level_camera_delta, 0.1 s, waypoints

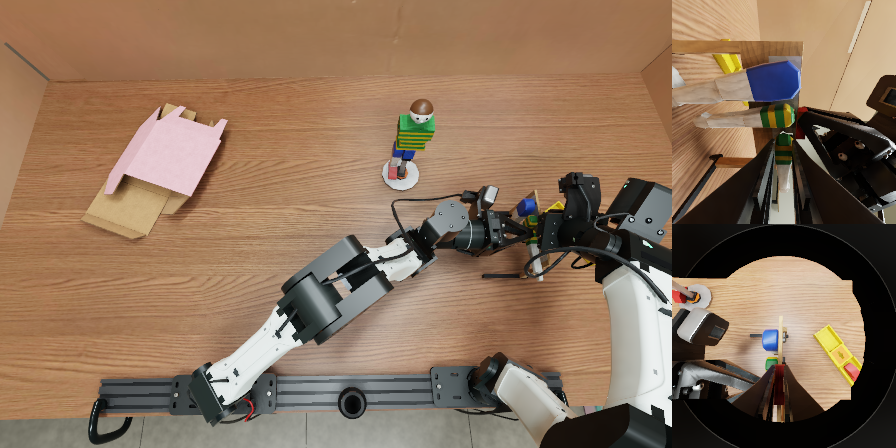R 391 641 244, 1 82 57, 100 0 -1, 11. L 361 668 225, 100 0 -1, 0 -100 1, 19. Camera 784, 0 94 35, 100 0 0

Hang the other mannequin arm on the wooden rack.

R500500500499500500489 L501501498501501500489
